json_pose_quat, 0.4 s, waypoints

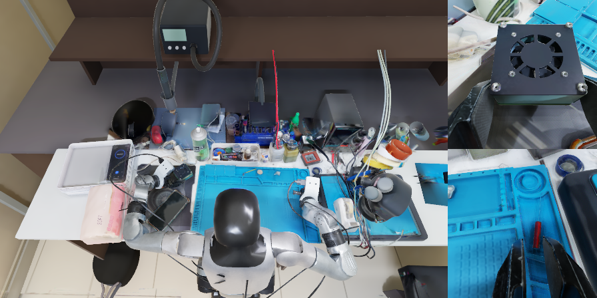R 261 -272 41, 77 -12 -63, -16 -99 -1, 14. L 320 238 40, 52 -66 -54, -78 -63 1, 62. Camera -198 23 982, 57 3 -82, 2 -100 -2
{"right": {"position": [0.261, -0.272, 0.041], "rotation": [0.028, 0.899, -0.076, 0.430], "gripper": 0.014}, "left": {"position": [0.320, 0.238, 0.040], "rotation": [0.209, 0.794, -0.377, 0.429], "gripper": 0.062}}

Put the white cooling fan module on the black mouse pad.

{"right": {"position": [0.257, -0.277, 0.035], "rotation": [0.039, 0.903, -0.089, 0.419]}, "left": {"rotation": [0.209, 0.793, -0.377, 0.430], "gripper": 0.050}}
